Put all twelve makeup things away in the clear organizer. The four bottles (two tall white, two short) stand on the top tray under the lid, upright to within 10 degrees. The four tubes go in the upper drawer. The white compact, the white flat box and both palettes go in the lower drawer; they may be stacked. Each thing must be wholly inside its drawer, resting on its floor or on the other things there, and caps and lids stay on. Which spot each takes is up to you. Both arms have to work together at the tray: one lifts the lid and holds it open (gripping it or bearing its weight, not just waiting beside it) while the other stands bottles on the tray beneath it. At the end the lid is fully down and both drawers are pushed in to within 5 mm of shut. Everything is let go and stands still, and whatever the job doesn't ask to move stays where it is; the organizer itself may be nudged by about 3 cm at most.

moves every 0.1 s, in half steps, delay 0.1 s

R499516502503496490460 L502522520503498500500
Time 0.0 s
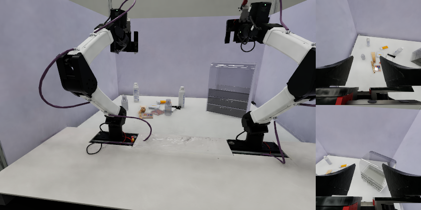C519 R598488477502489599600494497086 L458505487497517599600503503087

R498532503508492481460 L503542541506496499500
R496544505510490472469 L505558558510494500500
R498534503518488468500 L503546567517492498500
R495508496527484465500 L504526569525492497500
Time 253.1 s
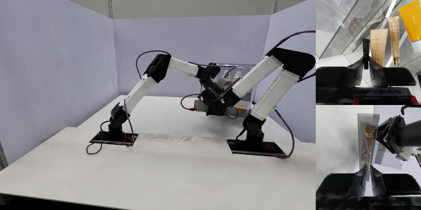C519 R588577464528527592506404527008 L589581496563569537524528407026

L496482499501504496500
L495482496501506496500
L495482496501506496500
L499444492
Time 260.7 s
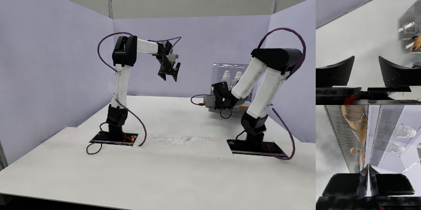C519 R609574480547522586501403525000 L523551527543566562582500443079

R493504492 L502504501
R499518512497492510500 L502504501
R486528517496484512500 L502504501
R473530522496478515500 L502504501
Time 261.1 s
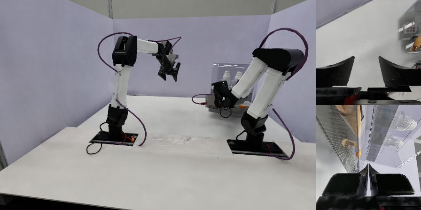C519 R611570477555518582497403523000 L523551527543566562582500443079

R469532524495476516500 L502504501
R469532524496476518500 L502504501
R467532525496476518500 L502504501
R467532525496474518500 L502504501
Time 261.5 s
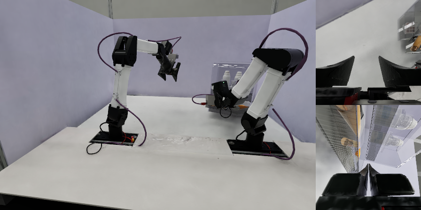C519 R611570476555517581496403523000 L523551527543566562582500443079

R471526520496478515500 L502504501
R477512513498486509500 L502504501
R480506509501490506500 L502504501
R477508513501486508500 L502504501
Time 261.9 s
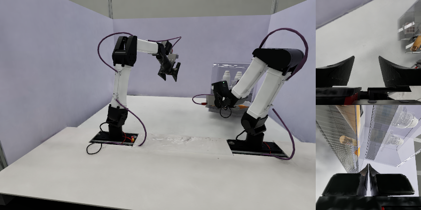C519 R613569475560515579493403524000 L523551527543566562582500443079

R474512520500482513500 L502504501
R470518525500478516500 L500504500
R468520528499474517500 L500504500
R466522530499474517500 L502504501
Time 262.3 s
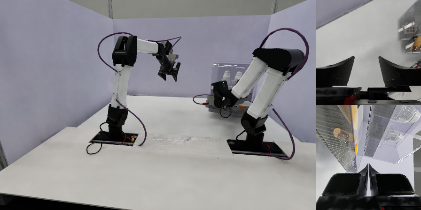C519 R614568474562514577492403523000 L523551527543566562582500443079

R465522531499472517500 L502504501
R465524531499472517500 L500504500
R465524531499472517500 L500504500
R465524531501472518500 L500504500
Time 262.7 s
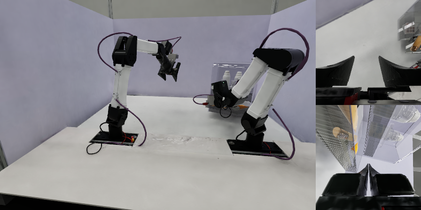C519 R614567474562514577492403524000 L523551527543566562582500443079

R465524531501472518500 L500504500
R465524531499474520500 L500504500
R465524531499474520500 L500504500
R465524531501474521500 L500504500
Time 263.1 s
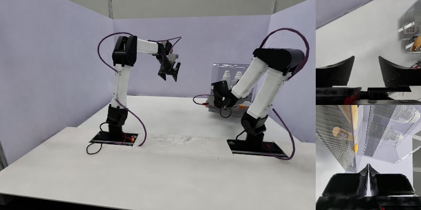C519 R614567474562514577491403524000 L523551527543566562582500443079

R465526531501472521500 L500504500
R466526530501472521500 L500504500
R466526530501472521500 L500504500
R465526531501472521500 L500504500
R465526531499472520500
R465528531499472520500
R465528531499472520500
R465526531499472520500
R465526531499472520500
R465528531499472520500
R465528531499472520500
R465526531499472520500
R465526531499472520500
R445528515500464526500
R423528500498454532500
R407528488496446538500
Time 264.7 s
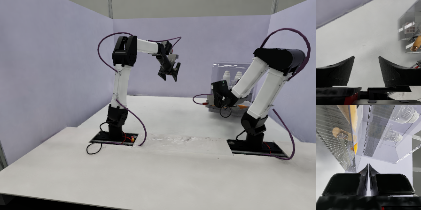C519 R610566473559513580492403522000 L523551527543566562582500443079

R406536477490446538500
R413560477484450533500
R414578483480454528500
R426596500480464522500
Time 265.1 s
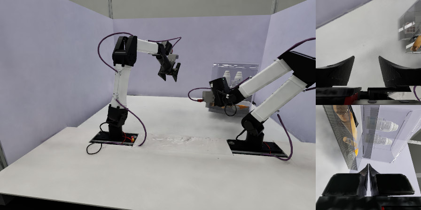C519 R599565468540517590499402518000 L523551527543566562582500443079

R438606514481472521500
R454606530484478520500
R463600540487480523500
R477576545493480528500
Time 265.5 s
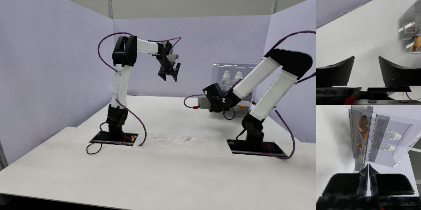C519 R597575470542520589495403525000 L523551527543566562582500443079

R481552554497476533500
R481542556496472530500
R480538558495468526500
R477540558493466522500
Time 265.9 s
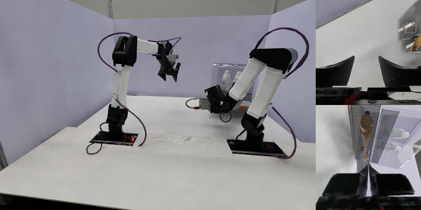C519 R601576475544520587500402522000 L523551527543566562582500443079

R477542558491464521500
R477542558491464521500
R477542561491464521500
R474542561489464520500
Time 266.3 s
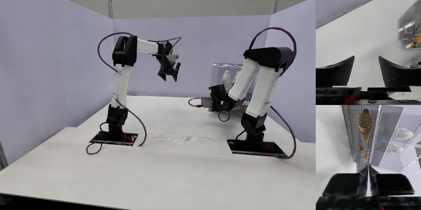C519 R605576480544520587501402522000 L523551527543566562582500443079

R473542563489464520500
R472542562491464518500
R473542560491464518500
R471542559491464518500
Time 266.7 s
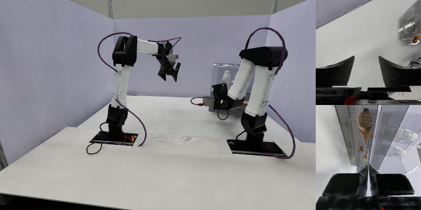C519 R608576486545520587501402522000 L523551527543566562582500443079

R469544555489464520500
R462544544489464520500
R461544540491464521500
R459544539492464519500
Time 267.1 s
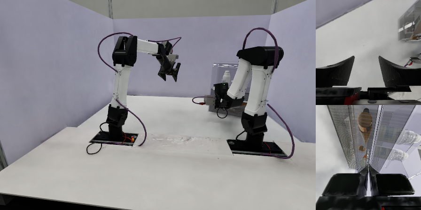C519 R611576490544521587501403523000 L523551527543566562582500443079

R461544540492464519500
R462544541492466519500
R462544541491466521500
R462544539491466521500
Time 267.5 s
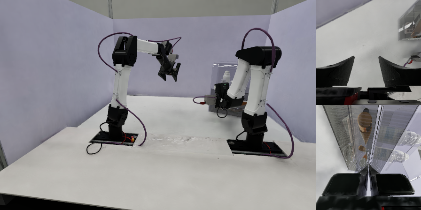C519 R612576492544520587501403522000 L523551527543566562582500443079

R459544536491466521500
R455544531491464518500
R455544528491466518500
R453544527491466518500
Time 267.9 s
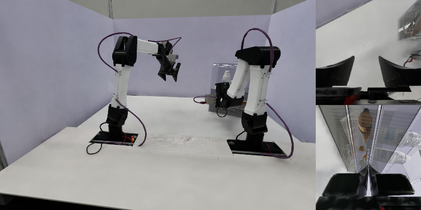C519 R613576493544521587501403523000 L523551527543566562582500443079

R453544527491466521500
R453544527491466521500
R453544527491466521500
R455544525491466521500
R453544524491466521500
R452544526491466521500
R453544524491466521500
R453544524491466521500
R453544524491466521500
R453544524491466521500
R453544524491466521500
R453544524492466519500
R451544523491466518500
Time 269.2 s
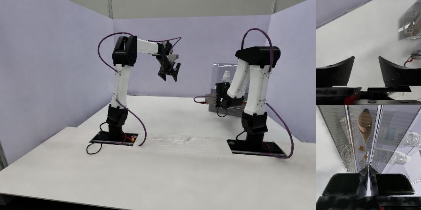C519 R613576494543520588503402521000 L523551527543566562582500443079

R453542521489466517500
R451542520488466516500
R451542520489466514500
R463526514491474511500
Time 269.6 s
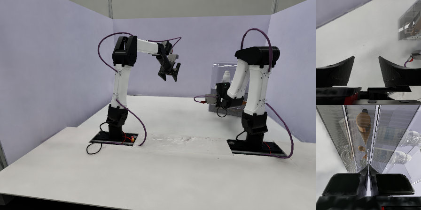C519 R613576494544520588504402521000 L523551527543566562582500443079

R475510509492484507500
R485494503498492503500
R497482498500498500500
R491476495
R481470495503492502500
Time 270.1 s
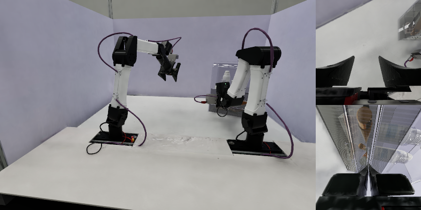C519 R616575492549521584502403523000 L523551527543566562582500443079

R463466489506488505500
R452468480505484507500
R444478474503478510522
R450490470500476510522
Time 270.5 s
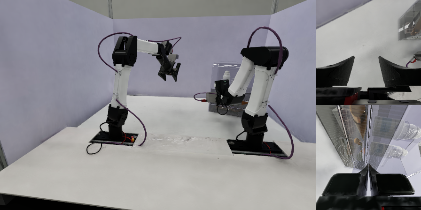C519 R613570489549519585502402521002 L523551527543566562582500443079

R458502469497474510520
R461512475494474511500
R466514486494476511500
R466514491494476511522
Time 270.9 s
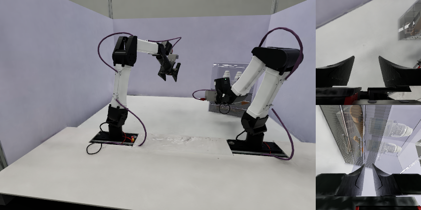C519 R610568483546520587503402522025 L523551527543566562582500443079

R465516493495476509522
R462516490495476509516
R460514489497474510500
R462512490496474512500
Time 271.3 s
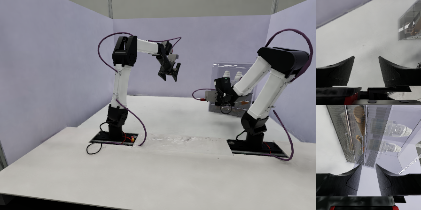C519 R609568482543522587502403523044 L523551527543566562582500443079

R468512495499476512500
R470514499497478510500
R469520504497480510500
R469520506497480508500
